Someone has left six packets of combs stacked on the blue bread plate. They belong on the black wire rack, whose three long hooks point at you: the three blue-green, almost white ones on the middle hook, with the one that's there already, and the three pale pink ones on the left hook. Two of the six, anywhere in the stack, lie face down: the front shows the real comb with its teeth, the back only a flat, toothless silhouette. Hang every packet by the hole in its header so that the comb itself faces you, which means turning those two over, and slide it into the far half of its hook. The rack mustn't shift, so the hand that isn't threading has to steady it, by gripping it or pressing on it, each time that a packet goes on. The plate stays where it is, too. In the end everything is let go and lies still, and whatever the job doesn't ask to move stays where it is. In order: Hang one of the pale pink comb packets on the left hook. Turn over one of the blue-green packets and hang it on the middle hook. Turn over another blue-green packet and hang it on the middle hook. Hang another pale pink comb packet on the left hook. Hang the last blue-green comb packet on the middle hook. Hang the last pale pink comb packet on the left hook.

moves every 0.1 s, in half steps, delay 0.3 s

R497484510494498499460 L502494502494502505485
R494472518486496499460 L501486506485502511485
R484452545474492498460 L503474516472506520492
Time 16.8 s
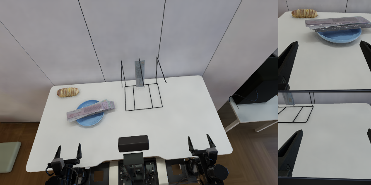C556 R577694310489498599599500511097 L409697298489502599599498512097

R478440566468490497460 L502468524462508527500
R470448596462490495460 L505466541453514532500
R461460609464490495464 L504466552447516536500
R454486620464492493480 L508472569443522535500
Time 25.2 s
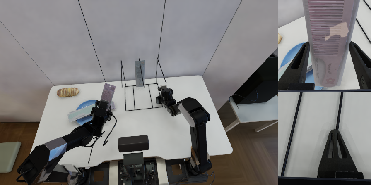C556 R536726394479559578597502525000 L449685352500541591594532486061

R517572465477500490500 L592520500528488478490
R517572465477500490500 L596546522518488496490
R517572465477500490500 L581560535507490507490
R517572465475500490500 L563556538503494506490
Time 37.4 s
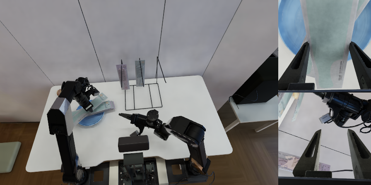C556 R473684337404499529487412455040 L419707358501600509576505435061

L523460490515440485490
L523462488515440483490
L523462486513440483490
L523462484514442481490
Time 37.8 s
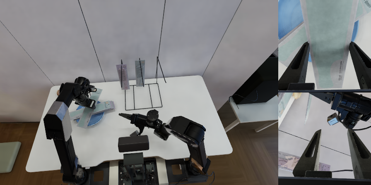C556 R473685337404499529487412455040 L423700357503598518597502477061

L521464486514442479490
L521466484512442477490
L521466484512442475490
L521468484510444473490
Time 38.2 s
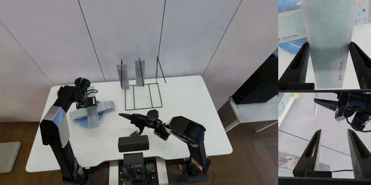C556 R473685337404499529487412455040 L427695355505596527597489522061

L522468482510444473490
L520470482509444471490
L520470480509444471490
L515474483508454475490
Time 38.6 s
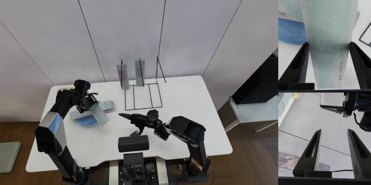C556 R473685337404499529487412455040 L431691353508594534579473556061

L515476485508464479490
L509482489505474484490
L507484491505484488490
L504488494503490492490
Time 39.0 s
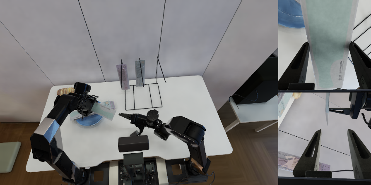C556 R473685337404499529487412455040 L434688350512590541544458580061

L504490494503494494490
L504494496
L502494496
L502494498
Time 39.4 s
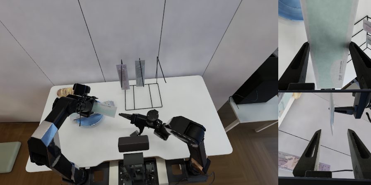C556 R473685337404499529487412455040 L435686349514589544527454584061

L502494498
L502494498
L500496498
hold
hold
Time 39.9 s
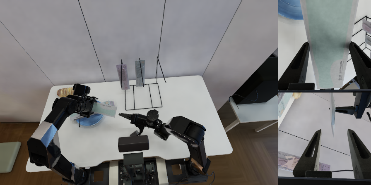C556 R473685337404499529487412455040 L436685349514588545526453584061

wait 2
R473496506500500500494
R447494513500500500494
R437494515500500500491
R443498513500500500494
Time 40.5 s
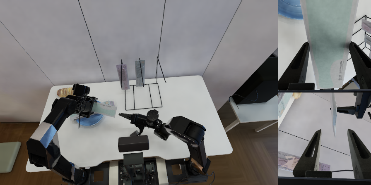C556 R473684337404500529487412455039 L436685348514588545526453584061

R459500511500500502487
R469500507500500502490
R484502505498500500475
R494500501500500500480
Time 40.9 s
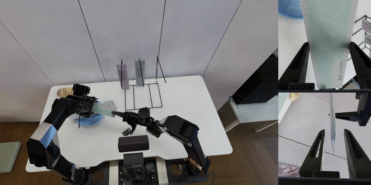C556 R463684339404500529486412455030 L436685348514588545526453584061

R500498500500500500492
R500496498
R500496498
R500496498
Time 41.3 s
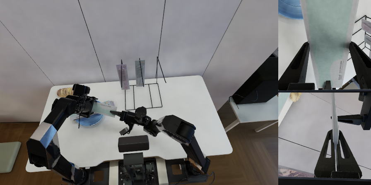C556 R459685341405501530486412455005 L436685348514588545526453584061

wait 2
L500496500500500500528
L500492498500500500528
L497476488500500500523
L494458479500500500505
R500500502473500508496 L492448477
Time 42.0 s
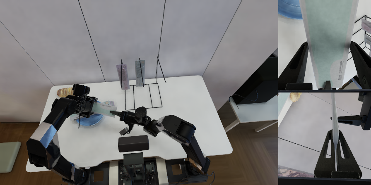C556 R459684341404500530486412455005 L436685348514588545526453584073

R500500502446500517496 L492446479
R500500502418500525496 L495468488
R500500500397500531496 L498486496
R500500502391500533496
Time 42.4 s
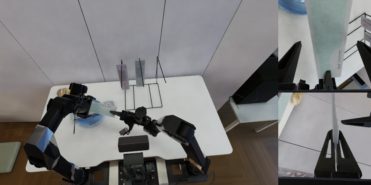C556 R459684341404500529490406468005 L435678344514589544526454585087

R500502502391500533496
R500502502393500533496
R502500502393500533496
R502500502391500533496
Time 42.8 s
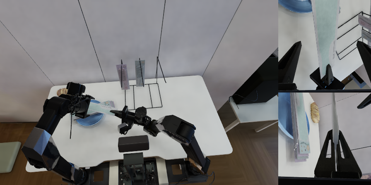C556 R459684340404500529513410541005 L435675343515588545526453584087

R502502502391500531496
R502502502391500531496
R502502504393502531496
R500502502393502533496
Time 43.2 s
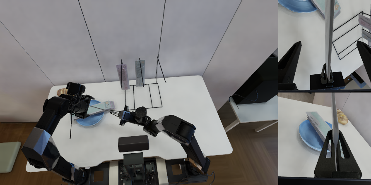C556 R459684340404499529528473592005 L435675343515588545526453584087

R500500502391500533496
R502502502401500530496
R502502504413502527496
R502502504453502514496
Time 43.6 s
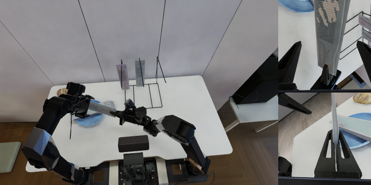C556 R459684340404500529526545585005 L435675343515588545526453584087

R502500502490500503496
hold
hold
hold
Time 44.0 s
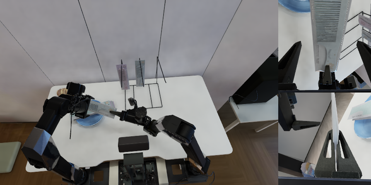C556 R459684340404499529513588545005 L435675343515588545526453584087

hold
L501518510501498506495
L504536520505498510495
L506546519501500508500
L507546515
L505532512
L503526508
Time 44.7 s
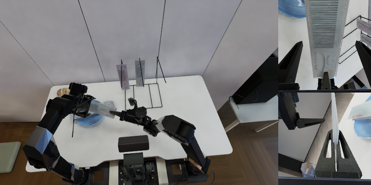C556 R459684340404499529513588545005 L434678346511587548527451583083

L502516504
L502510502
L502506502498502500476
L502506502498502500476
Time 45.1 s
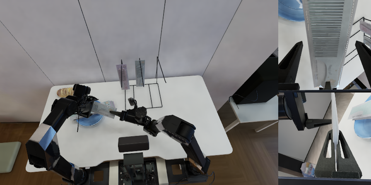C556 R459684340404499529513588545005 L435683348510587547528452583083

L500506502500500500486
L500506500
hold
hold
